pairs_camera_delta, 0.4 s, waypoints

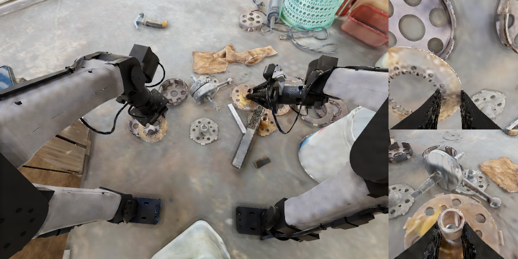R 192 -120 534, -80 -16 58, 42 -84 34, 23. L -116 -39 533, 15 31 94, 68 -72 13, 24. Camera 554, -3 -38 -92

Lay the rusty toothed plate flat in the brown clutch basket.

R: rotation rx=+0.1 ry=-0.1 rz=+0.0 grip=-23 | L: position x=-8 y=-25 z=-4 rotation rx=+3.7 ry=+3.4 rz=-0.4 grip=-7
